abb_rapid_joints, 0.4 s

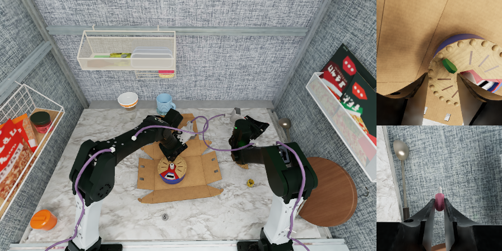R joints 11 112 54 55 55 -73, 463 -381 178, 71 -71 -3, -16 -20 97, 13. L joints -35 121 99 -50 8 24, 367 43 79, 18 -29 -94, -86 -51 -1, 41. Camera -76 -17 806, 65 -2 -76, -2 -100 1
T_ROB_R: MoveAbsJ [10.9,112.0,54.1,54.7,55.3,-72.5], vmax, fine, tool0;
T_ROB_R: g_MoveTo 12.7;
T_ROB_L: MoveAbsJ [-35.0,120.8,99.0,-50.1,7.8,23.5], vmax, fine, tool0;
T_ROB_L: g_MoveTo 41.4;

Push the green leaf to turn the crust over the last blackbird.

T_ROB_R: g_MoveTo 0.0;
T_ROB_L: MoveAbsJ [-34.0,119.1,102.4,-55.9,8.4,24.5], vmax, fine, tool0;
T_ROB_L: g_MoveTo 56.6;
